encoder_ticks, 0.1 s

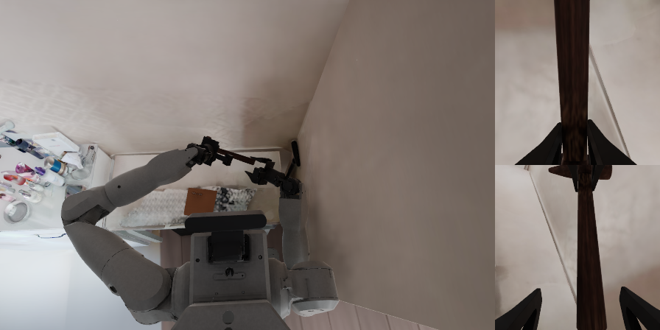R joints 11 -4 -1 129 29 -10 67, 468 -72 245, 57 75 -32, 78 -38 50, 64. L joints 61 50 -70 -122 -26 41 70, 536 79 269, 47 -20 -86, -77 38 -51, 21. Camera 42 -43 1343, 36 -1 -93, -4 -100 0
2170,2000,2041,3513,2383,1938,2808,64,2737,2621,1257,660,1756,2511,2840,21

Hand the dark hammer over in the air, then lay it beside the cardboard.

2155,2007,2055,3495,2396,1942,2792,63,2737,2621,1257,660,1756,2511,2841,0
